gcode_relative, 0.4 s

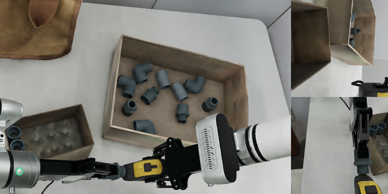R 267 -62 149, 4 53 -85, 100 -1 4, 32. L 268 26 147, 0 -92 -40, 0 -40 92, 24. Camera 127 190 855, 35 -32 -88, -13 -95 29

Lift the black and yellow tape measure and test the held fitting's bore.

T1 G91 G1 X-5.3 Y-37.0 Z-57.4 A-13.8 B1.2 C-0.2 S0.0
T2 G91 G1 X16.3 Y6.0 Z1.3 A11.7 B12.8 C10.2 S0.0
